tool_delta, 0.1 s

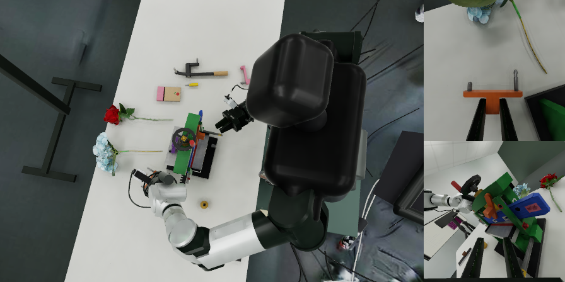R 39 1095 304, -84 -2 -54, -42 66 63, 30. L -239 1191 88, -37 90 22, 51 0 86, 20. Camera 1250, 0 97 22, 100 0 0

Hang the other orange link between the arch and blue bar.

R500500500500500500501 L506500490500501500480
